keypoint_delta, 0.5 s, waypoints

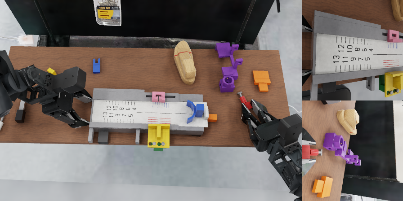R 269 829 365, -35 25 90, 93 0 36, 23. L -174 815 349, 57 82 -1, -1 0 -100, 62. Camera 936, 0 91 42, 100 0 0

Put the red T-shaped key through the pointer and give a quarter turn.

R500484500522500508478500492 L500500500500500505500500496
